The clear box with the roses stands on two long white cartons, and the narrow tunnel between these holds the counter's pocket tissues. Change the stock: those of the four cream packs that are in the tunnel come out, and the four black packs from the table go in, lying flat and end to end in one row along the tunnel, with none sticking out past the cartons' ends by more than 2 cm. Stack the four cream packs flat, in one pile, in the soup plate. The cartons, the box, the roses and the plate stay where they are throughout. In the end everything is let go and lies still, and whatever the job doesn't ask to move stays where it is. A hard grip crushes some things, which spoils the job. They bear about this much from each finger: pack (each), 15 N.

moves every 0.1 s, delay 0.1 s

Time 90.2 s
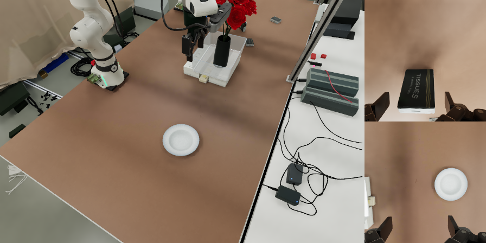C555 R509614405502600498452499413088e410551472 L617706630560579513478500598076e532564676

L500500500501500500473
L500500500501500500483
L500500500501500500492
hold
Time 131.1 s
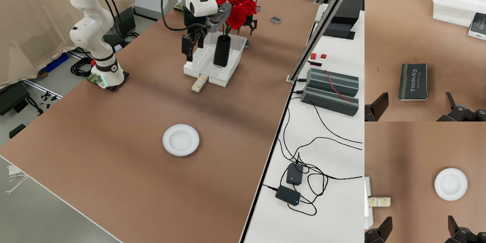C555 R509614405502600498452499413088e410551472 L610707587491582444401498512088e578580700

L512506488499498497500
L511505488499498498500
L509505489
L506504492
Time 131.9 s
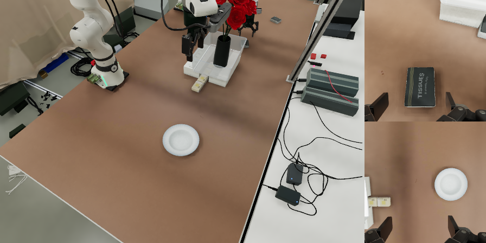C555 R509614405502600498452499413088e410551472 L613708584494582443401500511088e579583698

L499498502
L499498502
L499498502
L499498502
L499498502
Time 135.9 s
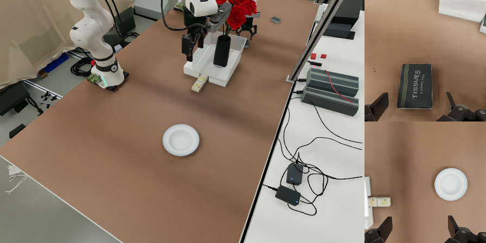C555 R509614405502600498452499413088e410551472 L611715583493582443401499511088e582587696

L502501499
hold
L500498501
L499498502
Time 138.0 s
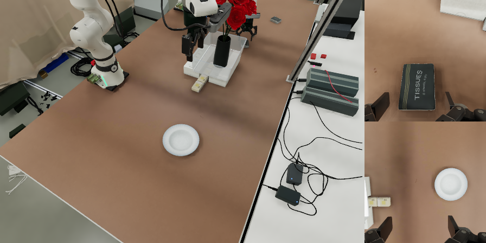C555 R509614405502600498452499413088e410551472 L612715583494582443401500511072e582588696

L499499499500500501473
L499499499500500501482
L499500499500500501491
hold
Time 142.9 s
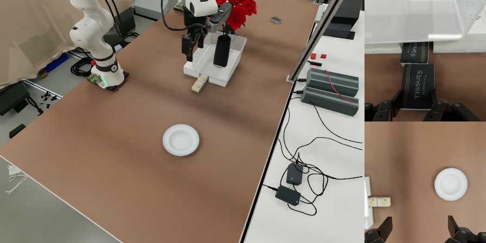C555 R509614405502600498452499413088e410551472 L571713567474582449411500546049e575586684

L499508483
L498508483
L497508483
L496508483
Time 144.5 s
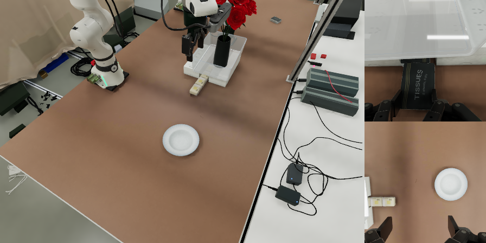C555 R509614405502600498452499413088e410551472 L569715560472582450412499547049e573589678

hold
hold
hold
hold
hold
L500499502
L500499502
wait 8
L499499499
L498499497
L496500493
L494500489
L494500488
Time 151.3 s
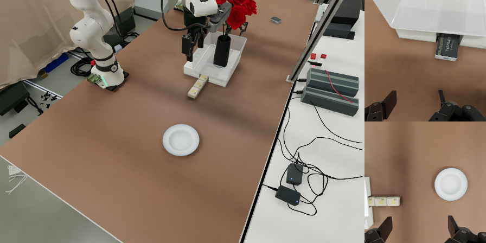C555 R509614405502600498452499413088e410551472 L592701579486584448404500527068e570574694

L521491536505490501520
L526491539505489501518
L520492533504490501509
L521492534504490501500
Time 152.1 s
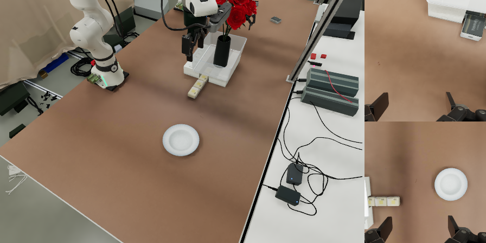C555 R509614405502600498452499413088e410551472 L609700596495586449401500511088e569570702

L523493534503490501500
L527493537503489500500
L521493531503491500500
L522494532503490500500
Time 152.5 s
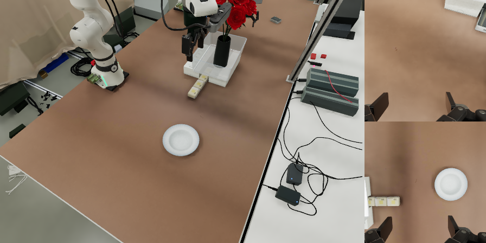C555 R509614405502600498452499413088e410551472 L618699604499586449400500502088e569569706

L524494533503490500500
L529494537503488500500
L523494532503490500500
L525494533502490500500e492492511
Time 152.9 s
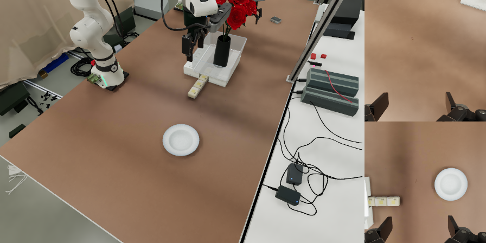C555 R509614405502600498452499413088e410551472 L626699612503586450400500494088e569568710

L526494534502489500500e493493511
L530494537502488500500
L523494530502490501500
L524494530502490501500
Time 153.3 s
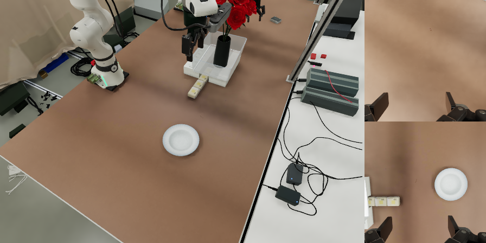C555 R509614405502600498452499413088e410551472 L635699622509586450401501484088e569568714

L526494530501490500500
L532493533501488500500
L527493527501490500500
L529493527500490500500
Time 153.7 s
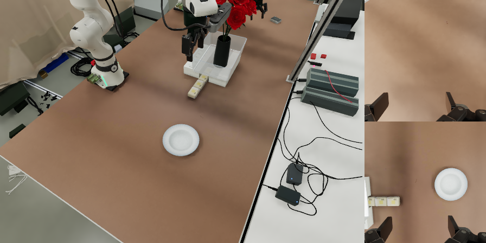C555 R509614405502600498452499413088e410551472 L642699630513586451403502477088e570568717

L530493528500489501500
L535493531499488501500
L528494525499489501500
L529495525499489501500
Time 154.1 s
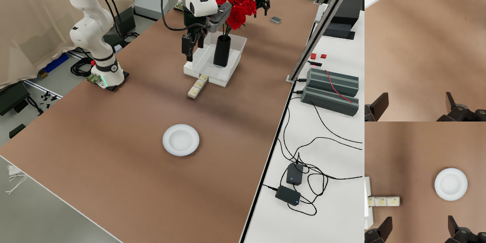C555 R509614405502600498452499413088e410551472 L652697639518586452405503468088e570569720

L531496525498489501500
L536497528498488501500
L530497522498490501500
L532499523498490501500
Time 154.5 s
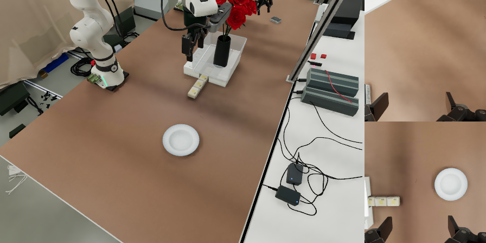C555 R509614405502600498452499413088e410551472 L660697648523585453408503461088e571569723

L533501523497489501500
L537501526497488501500
L531501521497490501500
L533504522497489501500
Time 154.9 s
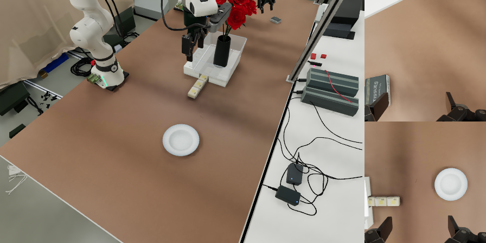C555 R509614405502600498452499413088e410551472 L669697655527585454412503453088e573572725

L536506522496489501500
L538507523496488501500
L539511522496488501500
L536513519496489501500
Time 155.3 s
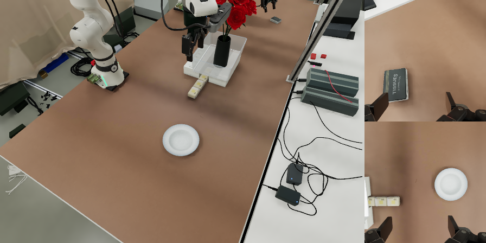C555 R509614405502600498452499413088e410551472 L678700663531583455416502446088e577576728

L531513514496490501500
L526514509497492501500
L522513505497493501500
L519512503498494500500
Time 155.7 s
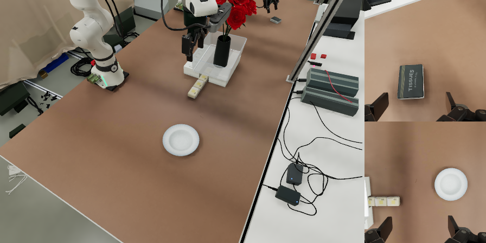C555 R509614405502600498452499413088e410551472 L683703666533583454419501442088e580580730

L517511502499495500500
L513507501499496500500
L511507500
L510507499
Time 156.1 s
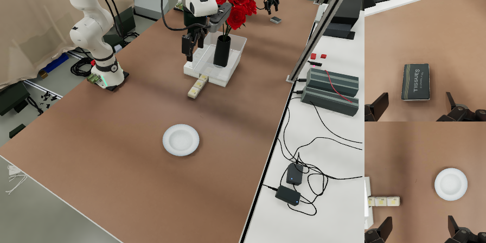C555 R509614405502600498452499413088e410551472 L686706667535582454420500439088e583583731

L509508498
L509509498
L509508498
L509506499
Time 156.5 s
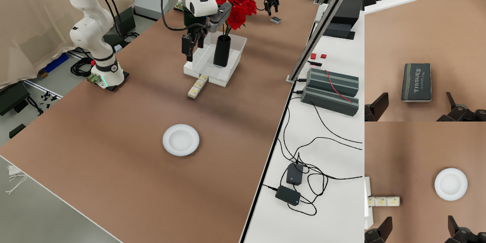C555 R509614405502600498452499413088e410551472 L687709666535582454421499439088e584585731

L508504499
L507502500
L507501500
L506501500
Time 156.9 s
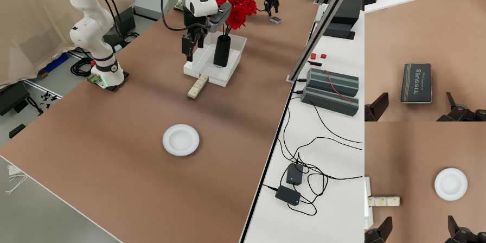C555 R509614405502600498452499413088e410551472 L687709666535581454421499438088e585586731

L506501501
L505501500
L503500500
hold
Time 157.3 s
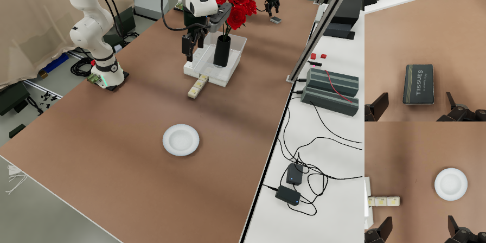C555 R509614405502600498452499413088e410551472 L688709666536582455421500439088e585586730

hold
hold
hold
hold
L500504498
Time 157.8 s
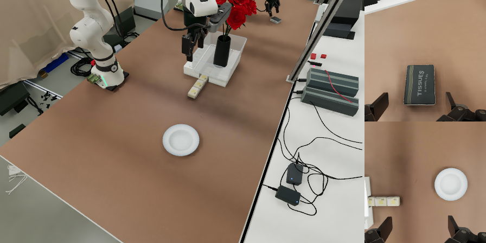C555 R509614405502600498452499413088e410551472 L689709666536582455421500438088e585587729

L501508497
L502510496
L503511495
L504511495
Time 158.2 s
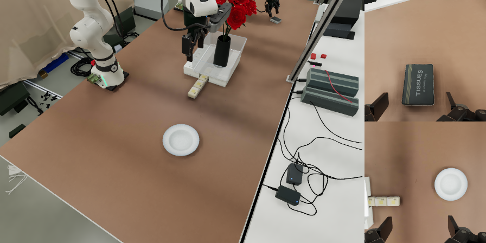C555 R509614405502600498452499413088e410551472 L688712665535582455421500438088e586588729

L505510496
L505510496
L505508497
L504505498
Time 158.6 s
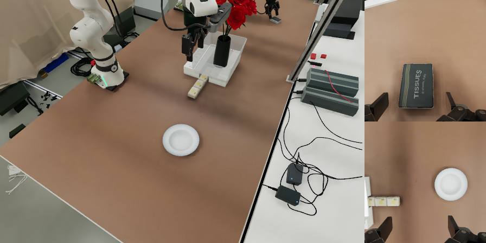C555 R509614405502600498452499413088e410551472 L689714665535582455421499438088e587590729

L503503499
L502501500
hold
hold
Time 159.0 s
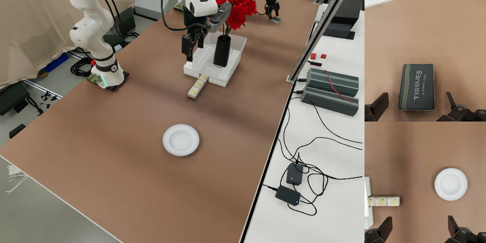C555 R509614405502600498452499413088e410551472 L690715664535582455421500438088e588591729

L501500500500501500461
L500501500500501500461
L500501500500500500463
L499501499500500501473
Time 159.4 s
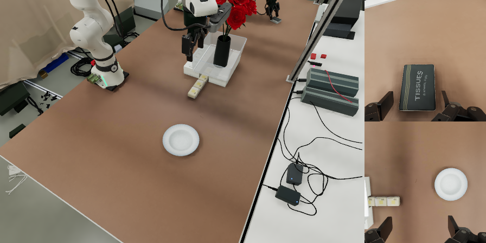C555 R509614405502600498452499413088e410551472 L690715664535582455421500438062e588591729

L499500500500500500482
L500499499500500500491
hold
hold
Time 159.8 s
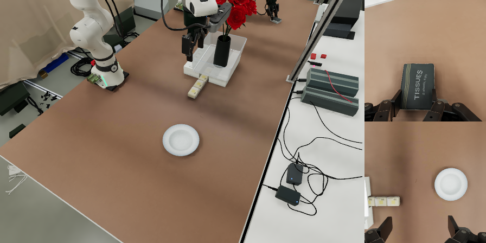C555 R509614405502600498452499413088e410551472 L690715664536582455421500438049e588591728

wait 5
L500492500
L500484500
L499473501
L497464501
L495470501
L491479501
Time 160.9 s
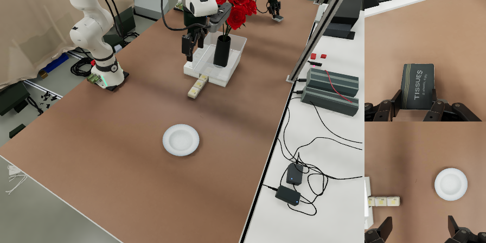C555 R509614405502600498452499413088e410551472 L693707664538581455422502437049e586588728

L487490502501501503500
L486498503501501503500
L486500503501501503500
L487500503501501503500
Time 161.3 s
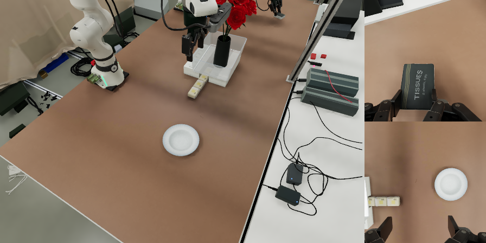C555 R509614405502600498452499413088e410551472 L692706664537581455422501438049e585586727

L489498503
L493496502
L496496501
L498498500
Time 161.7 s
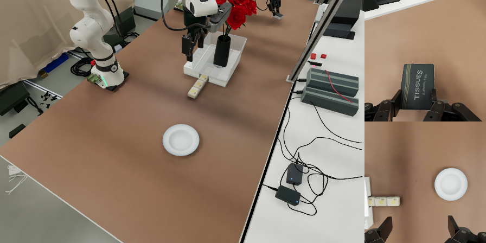C555 R509614405502600498452499413088e410551472 L690705664535582455421500438049e584584727

hold
L500502499
L501502499
L502502499
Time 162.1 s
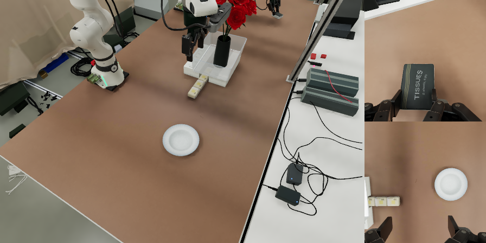C555 R509614405502600498452499413088e410551472 L689705664535582455421500438049e583583726

L502501500
L502501500
L493495492499501500500
L483489485500502500500
L471489477501506500500
L462489472502509500500
L457490471503511500500
L455493472504512500500
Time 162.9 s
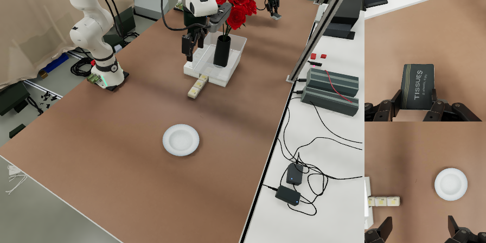C555 R509614405502600498452499413088e410551472 L679703655530583453417499444049e581580724

L455495473504513499500
L455497474504514499500
L467497483504511499500
L468498483503511499500
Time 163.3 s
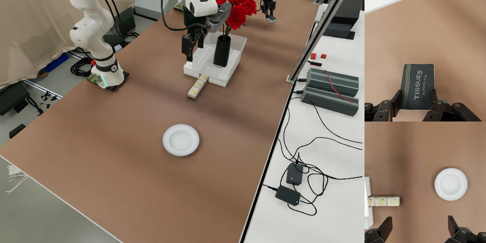C555 R509614405502600498452499413088e410551472 L668703647524585453412499453049e578576721

L467498481503512499500
L462498476503514499500
L470497481503512499500
L468497480503513498500
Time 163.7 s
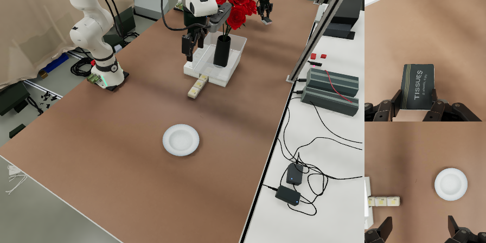C555 R509614405502600498452499413088e410551472 L659704641520586452408499460049e576575719

L466497478503514498500
L462498475502515499500
L470497481502512499500
L470497480502512498500
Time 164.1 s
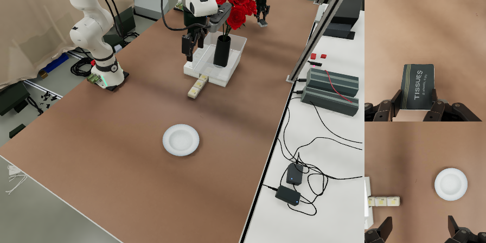C555 R509614405502600498452499413088e410551472 L649705634514587452405498470049e575573717

L468497479502514498500
L462498475501515498500
L471497480501513498500
L470497479501513498500
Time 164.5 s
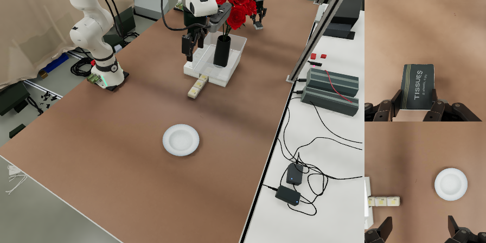C555 R509614405502600498452499413088e410551472 L639706627508587451402498480049e574572715

L469497478501514498500
L463497474501515498500
L472496480500512498500
L470496479500513498500e498498499
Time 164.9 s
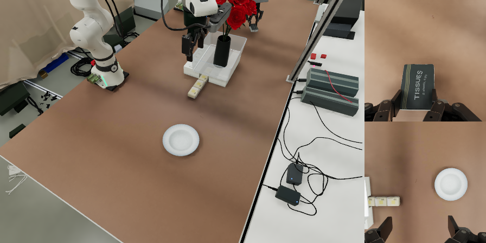C555 R509614405502600498452499413088e410551472 L630707620503587451401497490049e573572713

L469497478500514498500
L465498474500515498500
L473498479499512498500
L472498476499512498500
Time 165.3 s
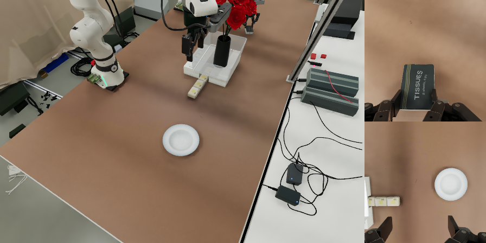C555 R509614405502600498452499413088e410551472 L621707615498587451400497499049e573572711

L470498474498513498500
L465499470498515498500
L473499475497512498500
L472500474497512498500
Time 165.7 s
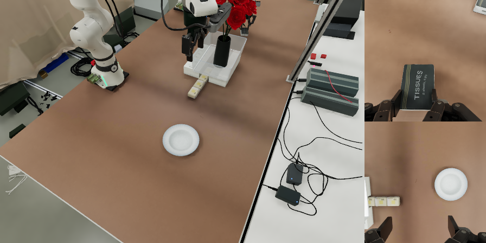C555 R509614405502600498452499413088e410551472 L611707608492587452401497510049e573572708

L471501472496513498500
L467501468496515498500
L475500473496512498500
L474501471496512499500
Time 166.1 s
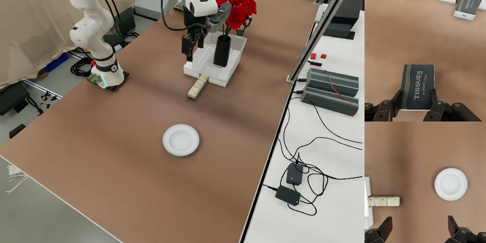C555 R509614405502600498452499413088e410551472 L602708602487587451402496519049e573573706

L473501469496513498500
L469501464495514499500
L477500469495512499500
L478500465494512499500
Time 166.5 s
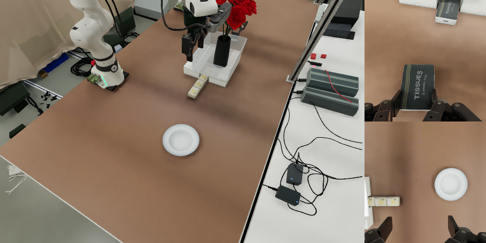C555 R509614405502600498452499413088e410551472 L592710596482586452404496529049e574575703

L478501463493512499500
L477502461493513499500
L475504457493513499500
L475505455492514499500
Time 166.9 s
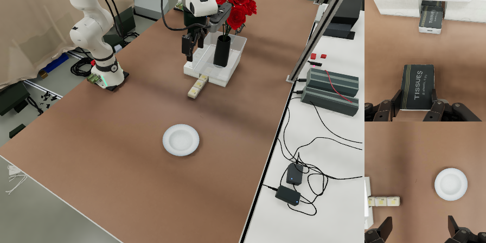C555 R509614405502600498452499413088e410551472 L583712588476584452408497540049e576579698

L479507456493511499500
L484509458494508499500
L491509460495505499500
L496509460496503498500
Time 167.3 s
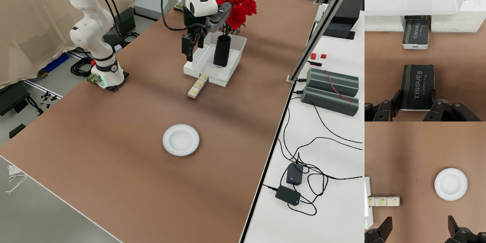C555 R509614405502600498452499413088e410551472 L575714579472583452411496546049e577583692

L497505459496502497500
L496502458497501497500
L495500459497500498500
L496499463497499498500e499515481
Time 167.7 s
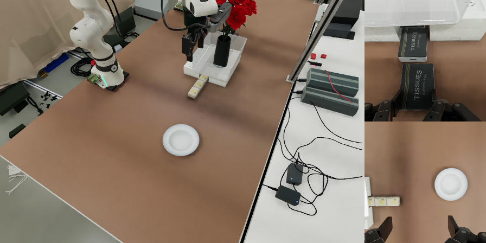C555 R509614405502600498452499413088e410551472 L571716571471583452412497548049e576586686

L498499467497499498500
L502499475497499498500
L504499477497499498500
L503499479497499498500
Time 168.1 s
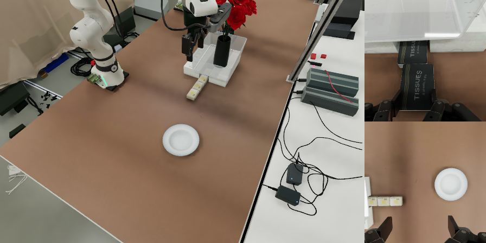C555 R509614405502600498452499413088e410551472 L569716567471583452412497548049e575587682

L502498478497499498500
L501498478497499498500
L500498478497499498500
L500498478497499499500
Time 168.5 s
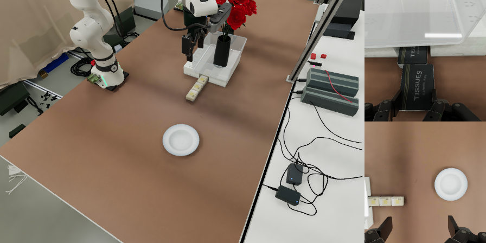C555 R509614405502600498452499413088e410551472 L568715565471583452412497548049e574587681

L502499480497499499500
L504499482497499498500
L505499485497499498500
L506499486497499498500
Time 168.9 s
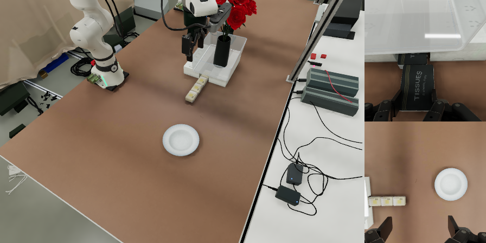C555 R509614405502600498452499413088e410551472 L567715563471583452412497548049e574588680

L506499487497499498500
L506499487497499498500
L505500488
L503500491
